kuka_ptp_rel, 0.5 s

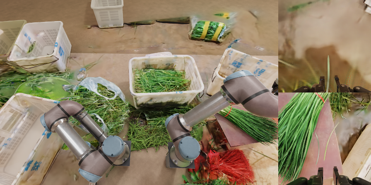R joints 21 -48 58 -99 -90 21, 400 -879 550, 0 0 -100, 100 0 0, 20. L joints 140 -1 143 -231 -90 16, 37 462 61, 0 0 -100, -56 83 0, 19. Camera -174 49 1438, 54 3 -84, 3 -100 -1

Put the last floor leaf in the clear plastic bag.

R: GRIP(19.6)
L: PTP_REL {A1 0.36, A2 1.10, A3 -0.97, A4 -0.11, A5 0.00, A6 0.35}
L: GRIP(19.6)
